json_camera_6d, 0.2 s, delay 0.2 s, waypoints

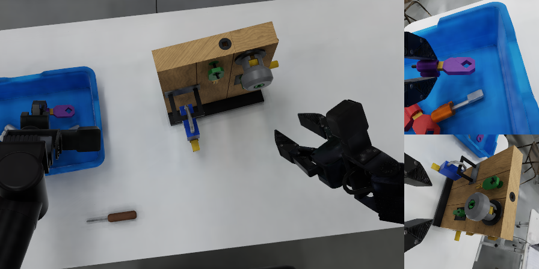R 163 -10 923, -44 -37 82, 82 -54 20, 49. L -367 -46 1148, -22 -31 92, -6 95 30, 26. Camera 1178, 0 -22 -98
{"right": {"position": [0.163, -0.010, 0.923], "rotation": [-0.369, -0.756, -0.540, 0.818, -0.541, 0.198], "gripper": 0.049}, "left": {"position": [-0.367, -0.046, 1.148], "rotation": [0.974, -0.016, 0.227, -0.056, 0.951, 0.305], "gripper": 0.026}}

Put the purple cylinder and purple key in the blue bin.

{"right": {"position": [0.164, -0.010, 0.923], "rotation": [-0.371, -0.753, -0.543, 0.816, -0.544, 0.196], "gripper": 0.050}, "left": {"position": [-0.366, -0.044, 1.164], "rotation": [0.974, -0.017, 0.225, -0.055, 0.950, 0.308], "gripper": 0.000}}
